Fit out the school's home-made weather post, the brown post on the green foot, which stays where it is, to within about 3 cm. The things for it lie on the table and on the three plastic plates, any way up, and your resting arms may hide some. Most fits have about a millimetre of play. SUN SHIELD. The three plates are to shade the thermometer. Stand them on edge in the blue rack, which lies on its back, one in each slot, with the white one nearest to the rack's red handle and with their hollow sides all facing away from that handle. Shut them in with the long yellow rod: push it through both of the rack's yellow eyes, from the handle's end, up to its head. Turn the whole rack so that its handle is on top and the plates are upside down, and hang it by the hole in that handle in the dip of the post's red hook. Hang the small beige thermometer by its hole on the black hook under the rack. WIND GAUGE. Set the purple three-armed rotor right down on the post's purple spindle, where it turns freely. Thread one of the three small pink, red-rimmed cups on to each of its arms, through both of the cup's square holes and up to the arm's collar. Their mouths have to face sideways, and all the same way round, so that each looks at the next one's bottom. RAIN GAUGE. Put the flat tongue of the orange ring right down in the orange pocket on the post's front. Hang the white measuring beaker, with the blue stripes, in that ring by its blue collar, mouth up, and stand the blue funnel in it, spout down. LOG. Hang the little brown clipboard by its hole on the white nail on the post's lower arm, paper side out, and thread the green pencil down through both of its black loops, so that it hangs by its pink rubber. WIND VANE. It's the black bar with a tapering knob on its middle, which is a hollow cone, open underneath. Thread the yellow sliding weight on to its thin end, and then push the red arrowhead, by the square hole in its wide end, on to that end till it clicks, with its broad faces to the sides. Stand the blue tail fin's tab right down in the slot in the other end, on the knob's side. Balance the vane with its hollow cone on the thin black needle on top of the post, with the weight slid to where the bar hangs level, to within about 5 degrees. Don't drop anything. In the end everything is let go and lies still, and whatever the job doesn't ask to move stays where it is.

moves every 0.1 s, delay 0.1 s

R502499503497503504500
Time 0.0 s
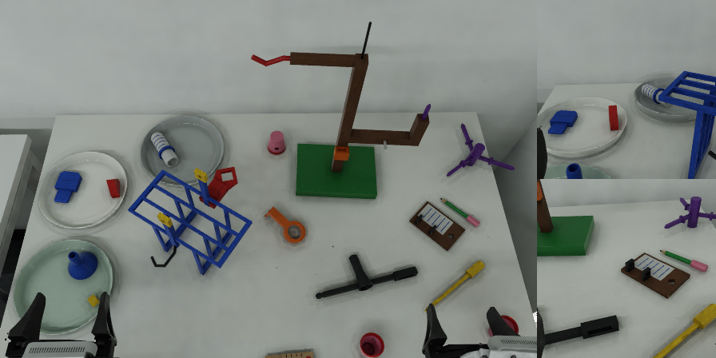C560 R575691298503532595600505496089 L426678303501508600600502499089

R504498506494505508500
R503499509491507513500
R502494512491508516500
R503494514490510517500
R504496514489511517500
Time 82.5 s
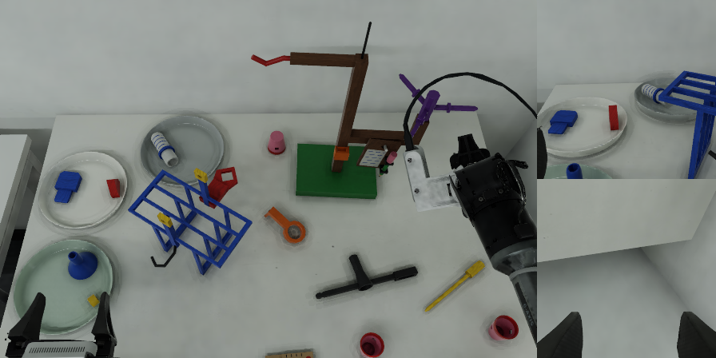C560 R585669342537581546484457589049 L426678303501508600600502499089

R511532480496521518505
R510532480496521517505
R509531482497521517505
R508531483498522517500
R507530484498522517500
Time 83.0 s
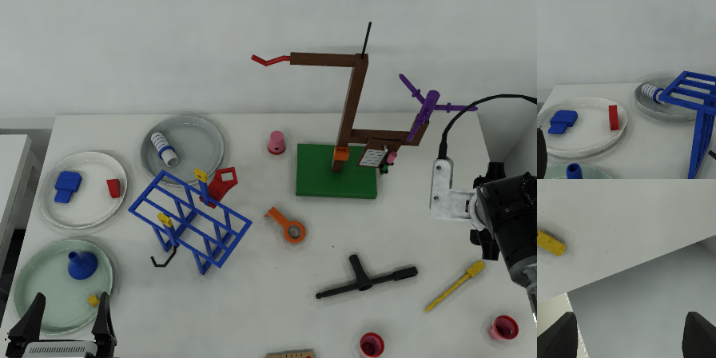C560 R591678331533588533517460590054 L426678303501508600600502499089

R506530485499522517500
R505529485499523516500
R505529485499523516500
R505529485499524516500
R505529485499524516500
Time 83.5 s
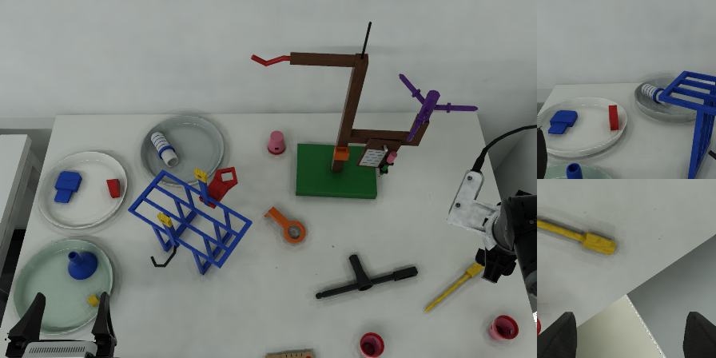C560 R596687322527594522548467581055 L426678303501508600600502499089

R505529485498525515500
R504529485498525515500
R504531484497525515500
R503534484496526515500
R503534484497526514500
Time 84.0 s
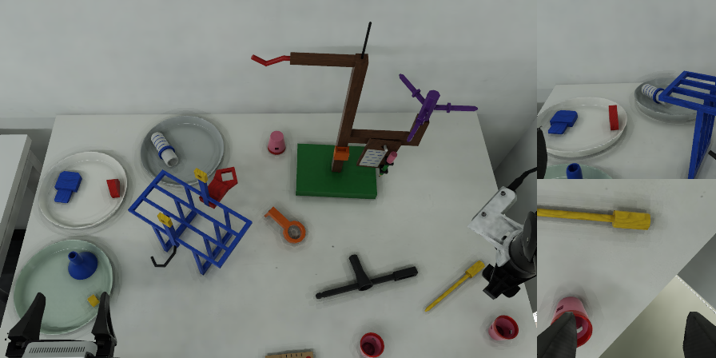C560 R600694313520597512574477563055 L426678303501508600600502499089

R502533484497527514500
R502532483497527514500
R502531483497527514500
R501530483497527513500
R500528485497525513500
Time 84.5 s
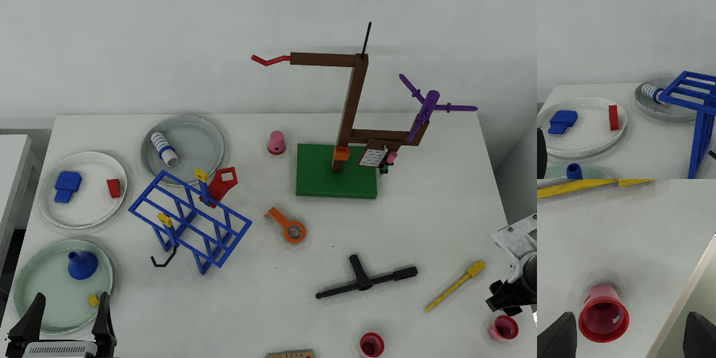C560 R604702304512599505592487536055 L426678303501508600600502499089

R498524489498520511500
R497522491499518510500
R495520493499517510500
R495519494499516509500
R495518495499515509500
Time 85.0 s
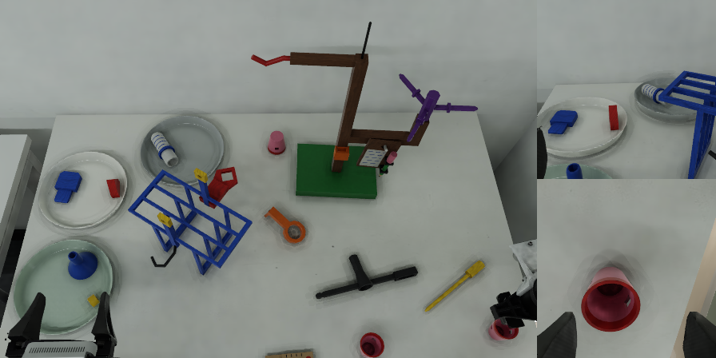C560 R607706298508600502598492516055 L426678303501508600600502499089

R494516497499511509500
R492516497499511509500
R491516496498511509500
R490517495498512509500
R490516497498511509500
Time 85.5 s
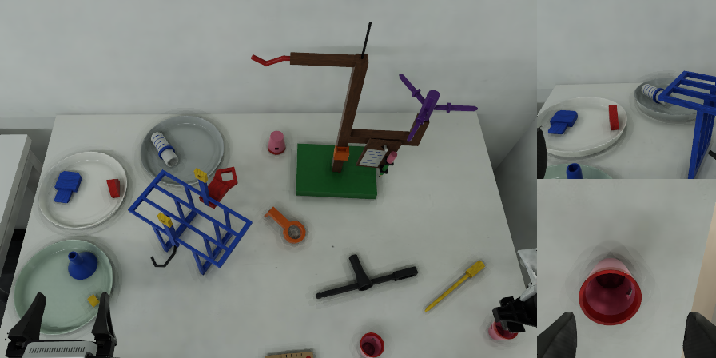C560 R607708295506600501600494507055 L426678303501508600600502499089

R490515499498508508500
R491513501499507508500
R491513502499506508500
R491513502499506508500
R491513502499505507500
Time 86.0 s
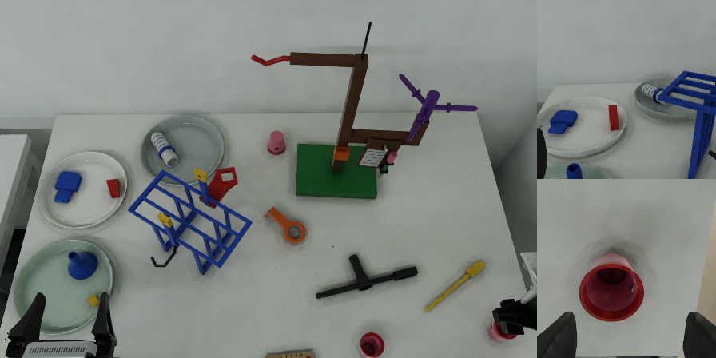C560 R607709294504600500600496502055 L426678303501508600600502499089

R492510502499504506500
R495505501500503504500
R497502500
hold
hold
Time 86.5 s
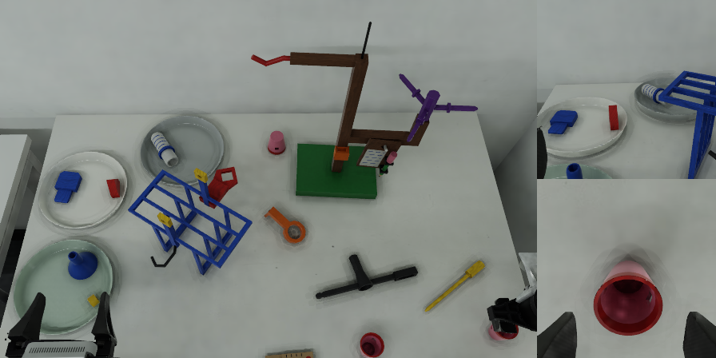C560 R605712295498600499600502498055 L426678303501508600600502499089

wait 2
R501496503500492497500
R501492506501485494500
R501490508501478492500
R503489510501475491500
R502490507499475492500
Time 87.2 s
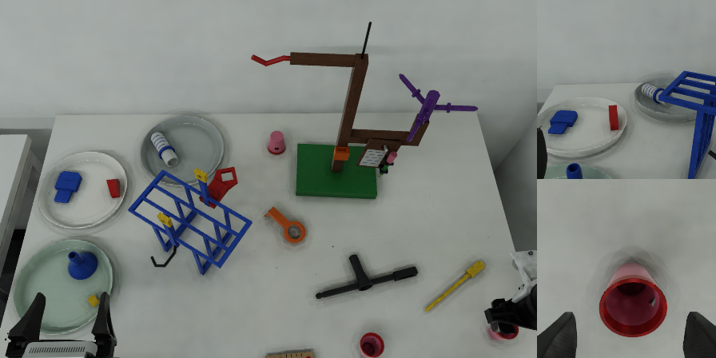C560 R604711296501600499599499511055 L426678303501508600600502499089

R501491505497475493500
R500494504496475494500
R501497504495474494500
R500499501494476495500
R500501499493477496500
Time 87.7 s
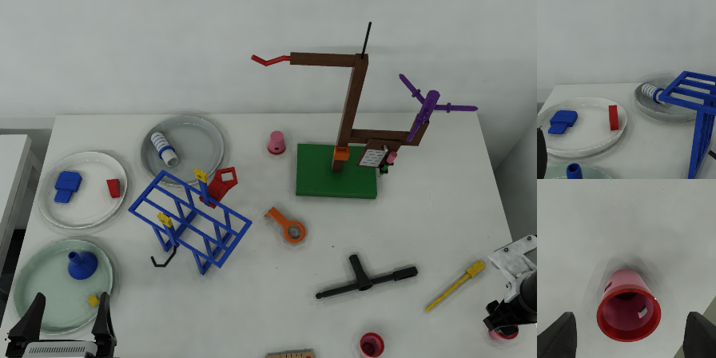C560 R603710298508600497590494543055 L426678303501508600600502499089

R500502497493479496500
R500502495492479496500
R501502495492479496500
R501503495492480496500
R501502495493483497500
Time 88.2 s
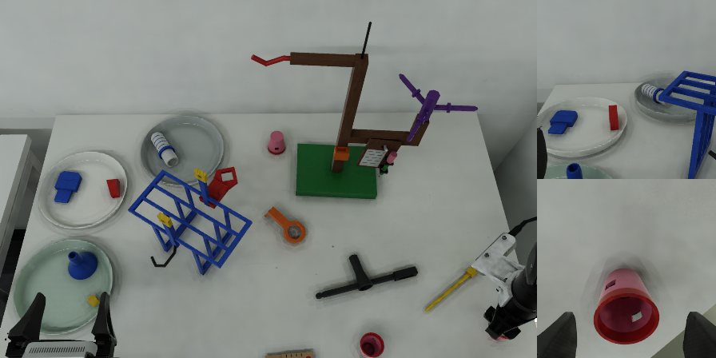C560 R603711298513599494576494565055 L426678303501508600600502499089

R501502495494487498500
R502501496495491498500
R502500496496494498500
R502499496497496498500
R502499496497497499500
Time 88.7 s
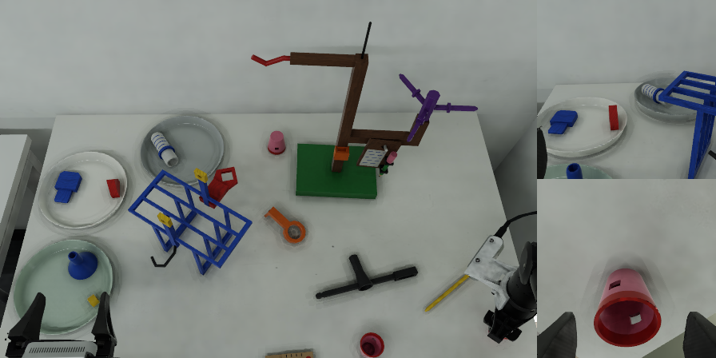C560 R603712298515599492567496574055 L426678303501508600600502499089

R502499496497497499500
R502499496497498499500
R501499497
hold
hold
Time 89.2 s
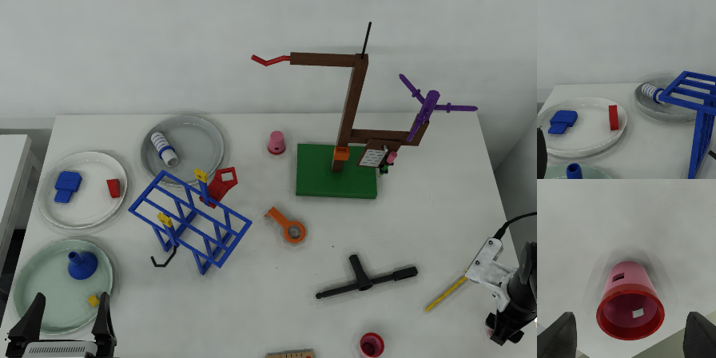C560 R603712297516598489566497575055 L426678303501508600600502499089

hold
hold
R502508503499499498500
R504516505499498497500
R506521503499499497500
R506521501
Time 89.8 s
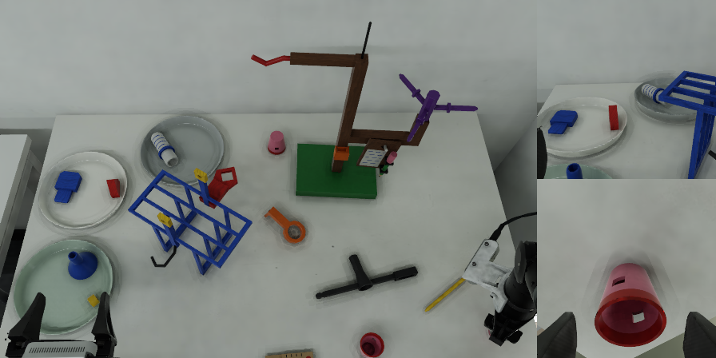C560 R604715297518598487564499577055 L426678303501508600600502499089

R506517498
R505514498
R504512498
R503511499500501500500
R502510499
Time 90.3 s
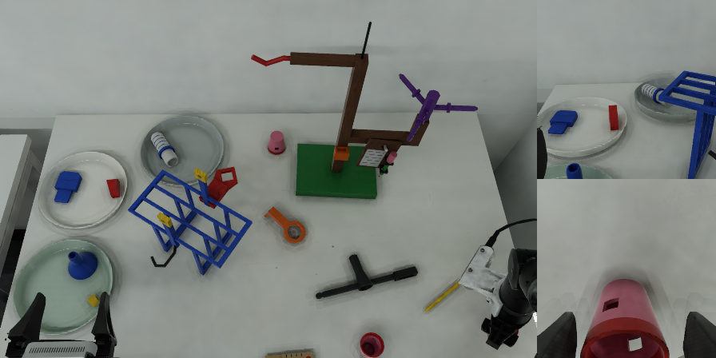C560 R605721296519597486564499577055 L426678303501508600600502499089

R502510498
R502507498
R501505498501500500500
R500502497500499500500
R500501498
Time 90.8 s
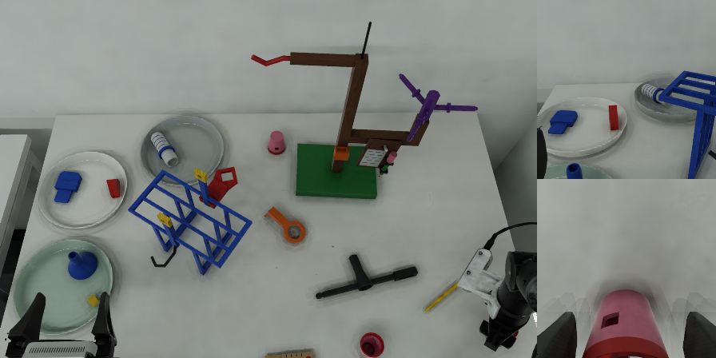C560 R605723296519597485564499577055 L426678303501508600600502499089

R500501498
R500501498
R500501498
R500501498
hold
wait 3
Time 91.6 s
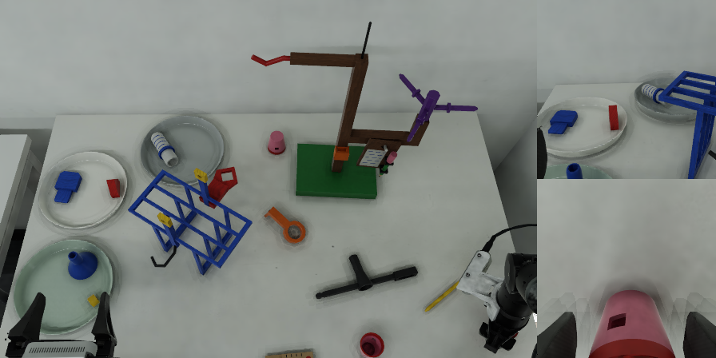C560 R605724295519597485563500578055 L426678303501508600600502499089

hold
R501499501500501500473
R500499501500501499473
R500499501500500499484
R500499501500500500488
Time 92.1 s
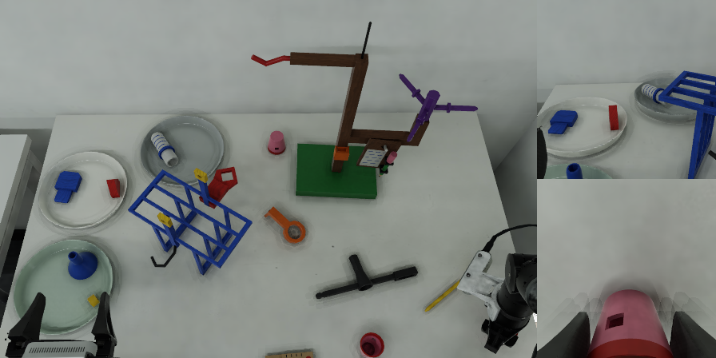C560 R605724295519597485563500578041 L426678303501508600600502499089

R500500501500500500488
R499500501500500500488
R499484502501500500490
R499468504502500500490
R498461512507499500490
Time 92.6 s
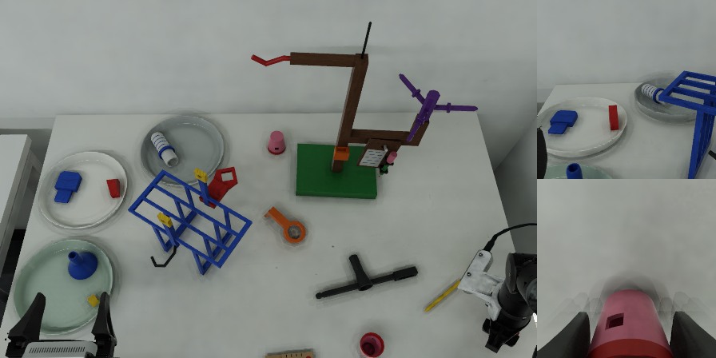C560 R606722296520597486563499578041 L426678303501508600600502499089

R495463518510498499490
R496469530516497499490
R498471539521497498490
R499473545524497498490
R500474549525496497490
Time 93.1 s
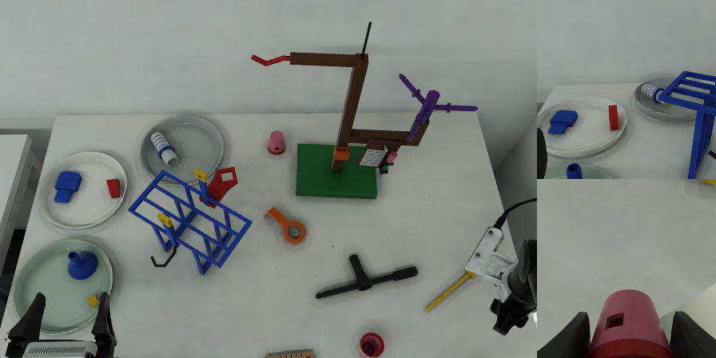C560 R605709304522597502561484578041 L426678303501508600600502499089

R500479542521497498490
R500477543521497498490
R500475546523497497490
R501476542521497497490
R501476546522497498490
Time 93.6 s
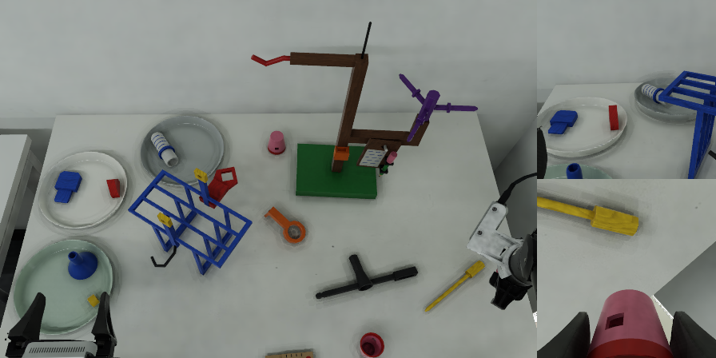C560 R606703317525594525557465575041 L426678303501508600600502499089

R501475550523497498490
R501478544521498499490
R502475548523497498490
R502470553526497498490
R502462561530497497490
